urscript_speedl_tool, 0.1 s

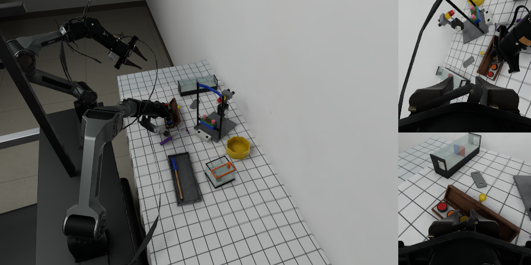R -136 797 907, 50 60 63, 78 0 -62, 20. L -229 591 958, 75 66 1, -56 64 -53, 32. Camera 836, 0 72 69, 100 0 0

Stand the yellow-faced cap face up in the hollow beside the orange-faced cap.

speedl(in_tool([-0.007, -0.001, 0.001, 0.00, 0.00, 0.00]), a=5) # right
rq_move(255) # right
speedl(in_tool([0.000, 0.000, 0.000, 0.00, 0.00, 0.00]), a=5) # left
rq_move(170) # left
